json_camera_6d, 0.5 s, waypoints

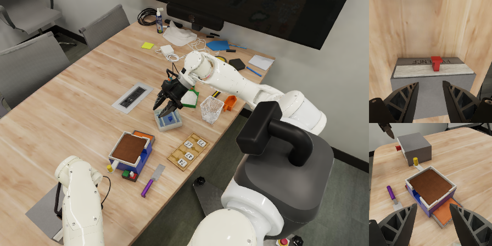R -105 -47 960, -66 71 25, -52 -67 53, 42. L -361 287 782, -34 60 72, -48 55 -68, 33. Camera 956, 1 -63 -78
{"right": {"position": [-0.105, -0.047, 0.960], "rotation": [-0.547, -0.219, -0.808, -0.519, -0.669, 0.533], "gripper": 0.042}, "left": {"position": [-0.361, 0.287, 0.782], "rotation": [0.810, 0.577, -0.104, -0.480, 0.551, -0.683], "gripper": 0.033}}

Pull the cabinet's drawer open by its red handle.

{"right": {"position": [-0.105, -0.047, 0.960], "rotation": [-0.546, -0.220, -0.808, -0.519, -0.668, 0.533], "gripper": 0.042}, "left": {"position": [-0.367, 0.304, 0.791], "rotation": [0.790, 0.567, -0.236, -0.540, 0.458, -0.706], "gripper": 0.033}}
